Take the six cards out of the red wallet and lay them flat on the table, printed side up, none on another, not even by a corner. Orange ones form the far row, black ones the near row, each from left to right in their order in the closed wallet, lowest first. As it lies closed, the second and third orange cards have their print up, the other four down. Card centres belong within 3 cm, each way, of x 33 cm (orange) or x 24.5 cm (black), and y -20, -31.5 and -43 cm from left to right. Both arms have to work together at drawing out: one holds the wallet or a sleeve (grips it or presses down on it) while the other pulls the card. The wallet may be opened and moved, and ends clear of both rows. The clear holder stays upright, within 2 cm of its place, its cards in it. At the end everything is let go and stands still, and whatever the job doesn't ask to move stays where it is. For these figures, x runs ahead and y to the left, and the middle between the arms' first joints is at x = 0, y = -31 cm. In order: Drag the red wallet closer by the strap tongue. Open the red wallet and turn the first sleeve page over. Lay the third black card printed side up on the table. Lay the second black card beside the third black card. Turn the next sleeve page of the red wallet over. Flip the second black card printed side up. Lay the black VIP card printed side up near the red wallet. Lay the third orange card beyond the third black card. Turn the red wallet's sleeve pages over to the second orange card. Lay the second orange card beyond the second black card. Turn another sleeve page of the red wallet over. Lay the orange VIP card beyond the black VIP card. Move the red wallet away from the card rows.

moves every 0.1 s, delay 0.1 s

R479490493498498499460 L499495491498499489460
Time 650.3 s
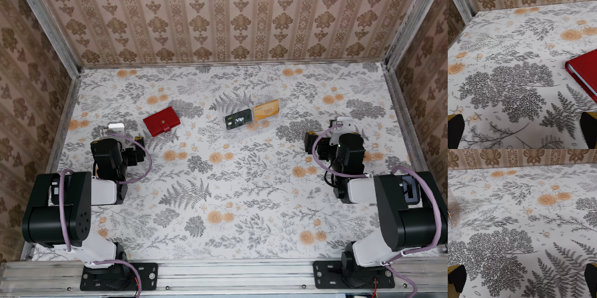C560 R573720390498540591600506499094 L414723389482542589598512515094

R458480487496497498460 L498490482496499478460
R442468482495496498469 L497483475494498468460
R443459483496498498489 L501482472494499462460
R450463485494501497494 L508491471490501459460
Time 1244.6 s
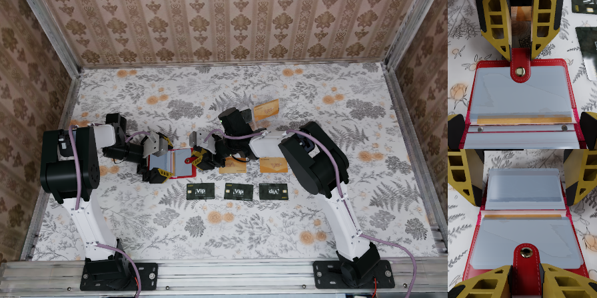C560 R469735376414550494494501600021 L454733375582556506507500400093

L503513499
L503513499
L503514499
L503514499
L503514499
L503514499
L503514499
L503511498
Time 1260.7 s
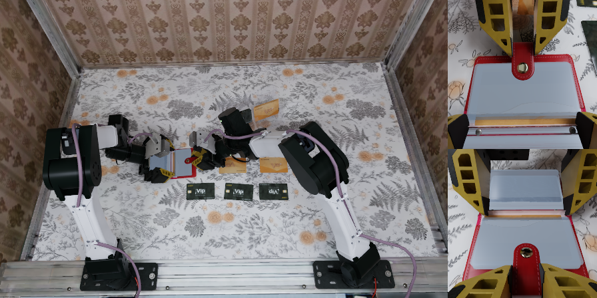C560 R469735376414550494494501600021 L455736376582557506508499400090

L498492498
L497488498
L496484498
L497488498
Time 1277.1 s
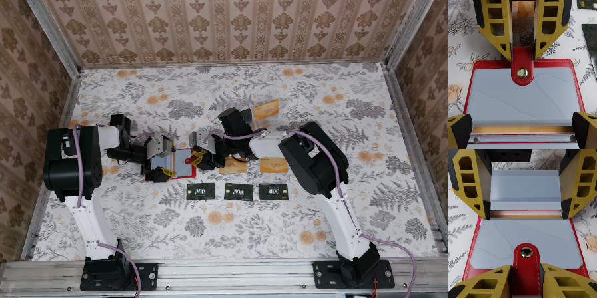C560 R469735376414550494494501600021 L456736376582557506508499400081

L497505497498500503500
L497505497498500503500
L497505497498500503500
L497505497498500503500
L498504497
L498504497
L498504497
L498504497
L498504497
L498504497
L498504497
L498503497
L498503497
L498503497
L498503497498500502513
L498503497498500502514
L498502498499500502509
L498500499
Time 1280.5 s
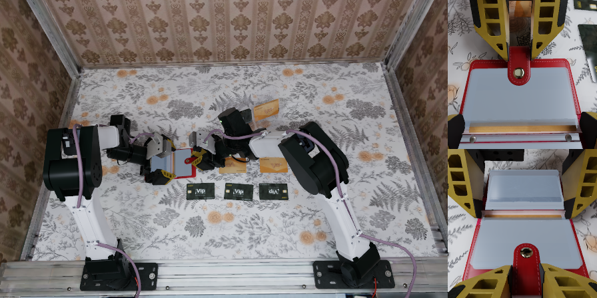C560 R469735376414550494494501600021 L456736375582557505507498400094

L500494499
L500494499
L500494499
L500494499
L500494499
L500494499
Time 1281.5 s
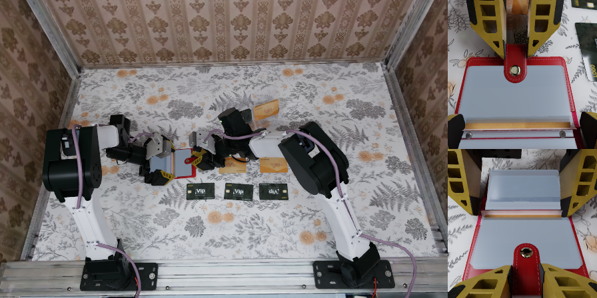C560 R469735376414550494494501600021 L455736374581559504508496400094

L502495502502500498500
L502490503503500498500
L502485505503500498500
L505484507502500497500
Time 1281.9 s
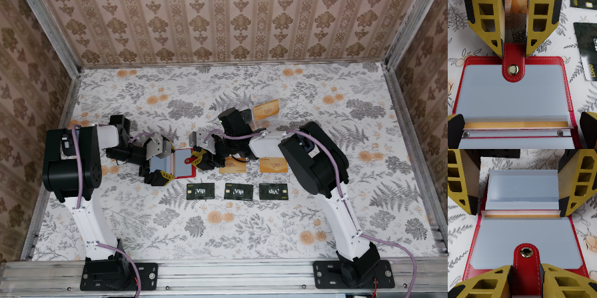C560 R469735376414550494494501600021 L455736374580559503508495400094

L508483508500500496500
L511484511500500495500
L513485515500499494500
L515486515501500493500
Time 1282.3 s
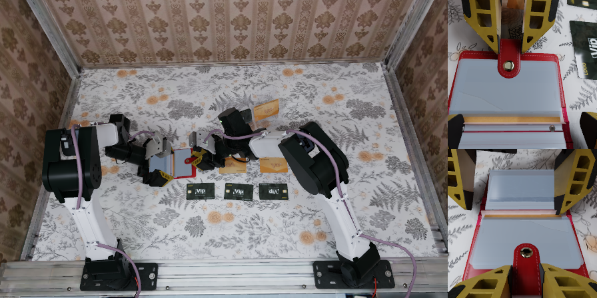C560 R469735376414550494494501600021 L454735373579562500508490401094

L515490515503500493500
L514494514503500493500
L512495514504500492500
L512494514505500492500
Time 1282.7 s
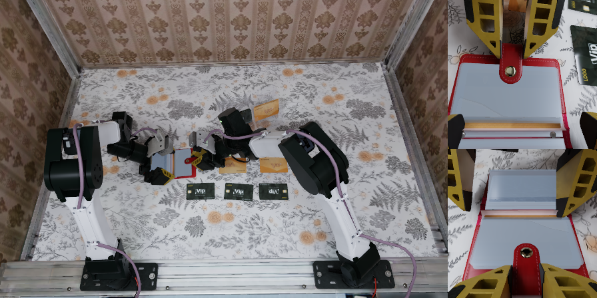C560 R469735376414550494494501600021 L456735373578563499509487401094

L511494514506500492500
L511494514506500492500
L511494514506500492500
L511494514506500492500
L511493514506500492500
L511494514506500492500
L510494512506501493500
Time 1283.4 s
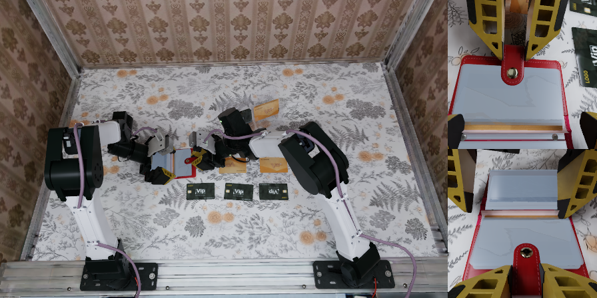C560 R469735376414550494494501600021 L456735373579562499509486401094

L509494512506501494500
L509494512506501494500
L508494512506501494500
L508495512506501494500
L507495511506501495500
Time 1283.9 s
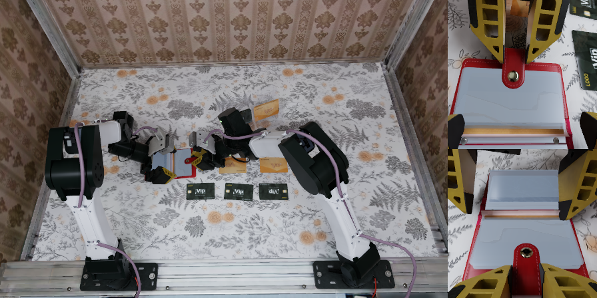C560 R469735376414550494494501600021 L457735374579561499509486401094

L507495511506501495500
L507495511506501495500
L507495511506501495500
L507495511506501495500
L507495511506501495500
L506496510506500496500
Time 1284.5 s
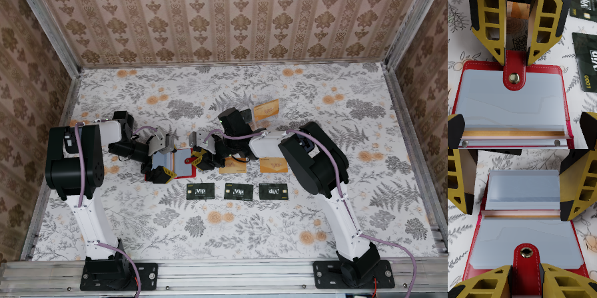C560 R469735376414550494494501600021 L457734374580560499509486401094

L504496508505500497500
L503496506504500497500
L502496504503500497500
L502495504503500497500
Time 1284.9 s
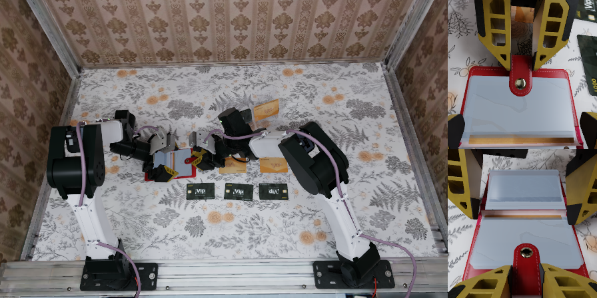C560 R469735376414550494494501600021 L458735376581559500508489401094

L501495503502500497500
L501495503502500497500
L502495503502500497500
L501495503502500497500
L501495503502500497500
L501495503502500497500
L502495502502500498500
L501495502502500498500
L501495502502500498500
L501494504503500498500
L501493505503500498500
L501493506504500498500
L501492507504500498500
L501492507504500498500
L501492507504500498500
L501493505503500498500
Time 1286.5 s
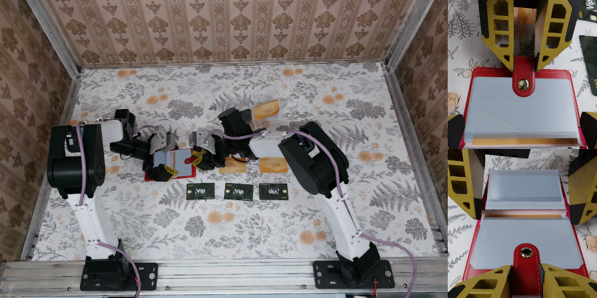C560 R469735376414550494494501600021 L458734376581559500508490401094

L501494505503500498500
L501494505503500498500
L501494505503500498500
L501493504503500498500
L501493504503500498500
L501493504503500498500
L501493504503500498500
L501494504503500498500
L501494504503500498500
L501494503503500498500
L501494503502500498500
L501495502
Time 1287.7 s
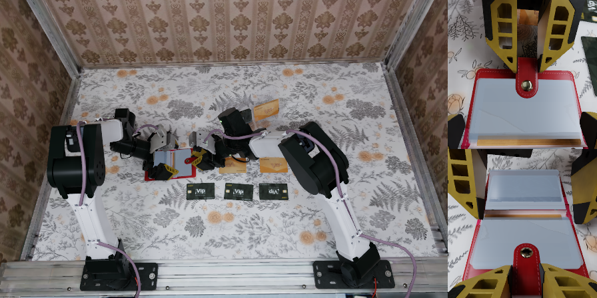C560 R469735376414550494494501600021 L458734377581558501508491401094

L501495502
L501495501
L501495501
L501496501
L501496501
L501496502
L501495501
L501496501
L501496501
L501496501
L501496501
L501497501
L500498501
L500500500500500499500
L500501499
L500503499
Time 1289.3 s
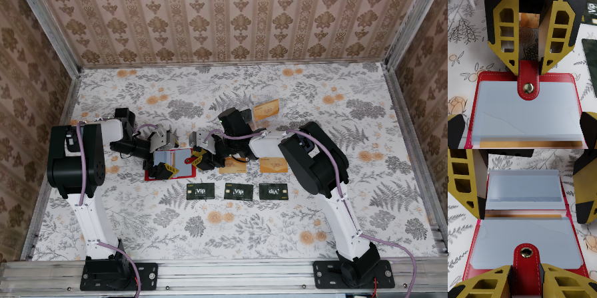C560 R469735376414550494494501600021 L458733377582558501508491401094

L500504498
L500504498
L500504498
L500504497
L500504497
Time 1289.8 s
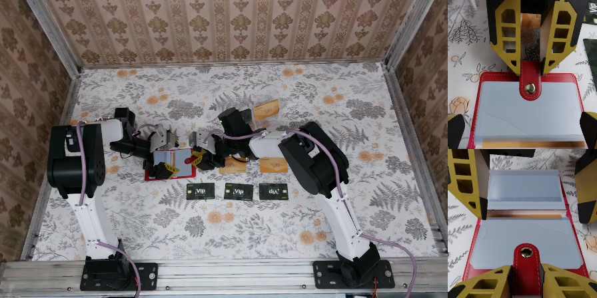C560 R469735376414550494494501600021 L458733378582557502508492401094

L500504497
L500504497
L500504496
L500504496
L500504496
L500504496
L500504496
L500504496
L500503496
L500502497
L499501498
hold
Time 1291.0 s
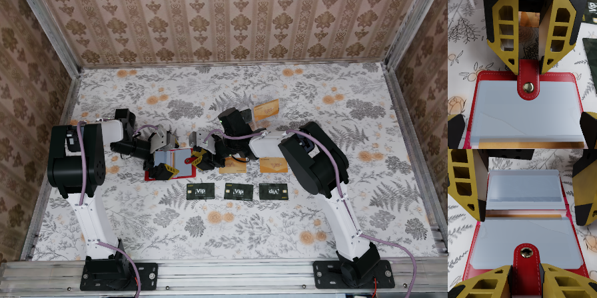C560 R469735376414550494494501600021 L459734377582557501508491401094

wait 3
L500502498498500500500
L500503498
L500504497497500500500
L500504497497500500500
L500503497
L500501498
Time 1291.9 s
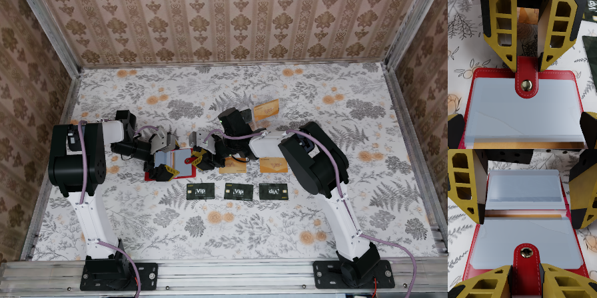C560 R469735376414550494494501600021 L459735377582557501508490401094

L499501498
L499501498
L499501498
L499501498
L499501498
L499501498
L500501498
L500501498
L499501498
L499501498
L499501498
L499501498
L499501498
L500501498
L500501498
L499501498
L499501498
L499501498498500501495
L499501498498500501495
L499501498498500501494
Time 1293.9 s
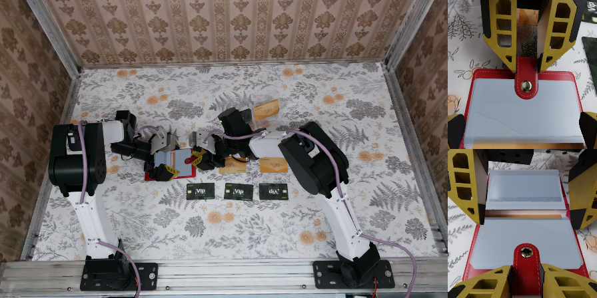C560 R469735376414550494494501600021 L459735377583556500508489401091

L499501498498500501494
L499501498498500501494
L499501498498500501495
L499501497
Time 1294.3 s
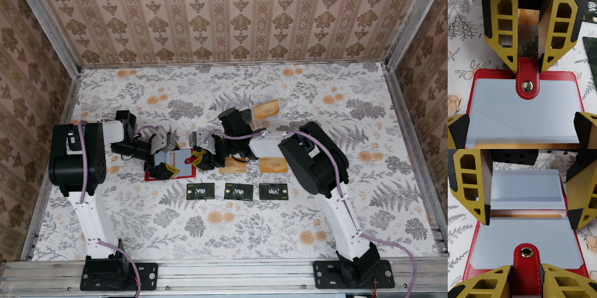C560 R469735376414550494494501600021 L459735377583556501508490401084

L499501497
L499501497
L499501497
L499501496
L499501496
L499501497
L500501496
L500501496
L499501496
L499501497
L499501497
L499501496
L499501497
L499501496
L500501496
L500501496
L499501496498500501495
L499501497498500501495
L499501496498500501495
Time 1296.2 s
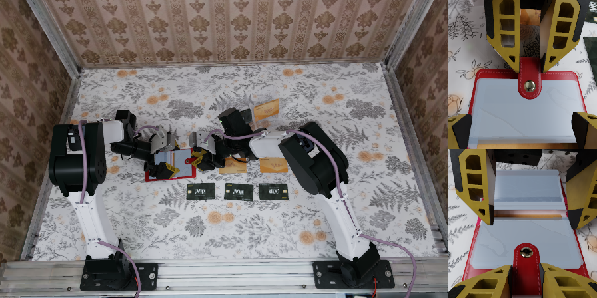C560 R469735376414550494493501600021 L459736377583556501508490401079

L500501496
L500501496
L500501496
L500501496
L500501496
L500501496
L500501496
L500499496
L499498497499500501500
L499497497
L499495497
L499494498500500501500
L499493498
L499492498501500501500
L499491498
L499491498
L499491498
L499491498
L499491498
L499491498
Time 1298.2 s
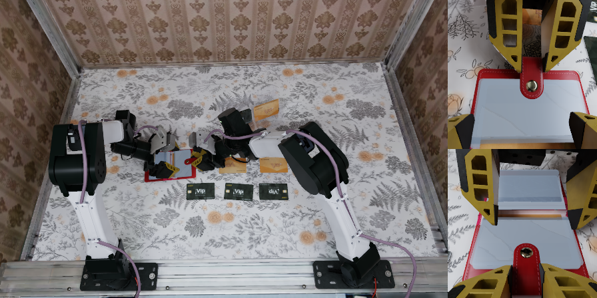C560 R469735376414550493493501600021 L459735377583556501508490401076

L499493498
L500494499
L500497500
L500500505504500500500
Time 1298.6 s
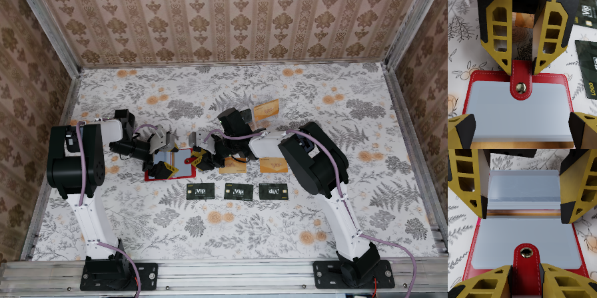C560 R469735376414550494494501600021 L458733375582557499508487401076

L500500508506500500500
L500500509507500500500
L500500510507500500500
L500500510507500500500
L500499510507500500500
L500500510507500500500
L498495511507500500519
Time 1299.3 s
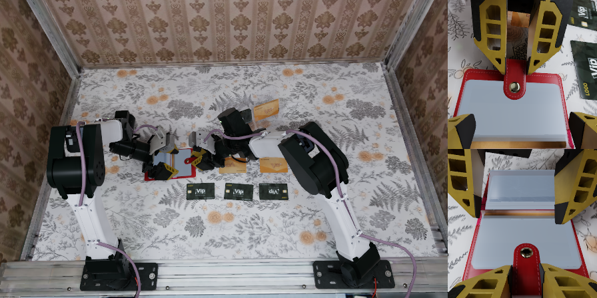C560 R469735376414550494494501600021 L458733374582557498508485402076

L496491511507500500519
L493492509510500500511
L491494509513500500500
L490497510513500500500
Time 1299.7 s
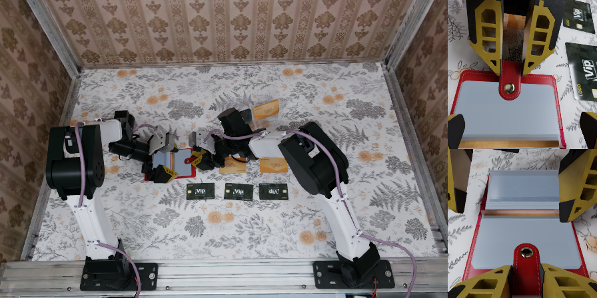C560 R469735376414550494494501600021 L458732373582557497508484402093

L490501508513500500500
L492504509513501500500
L493504509513501500500
L495504513513501501500
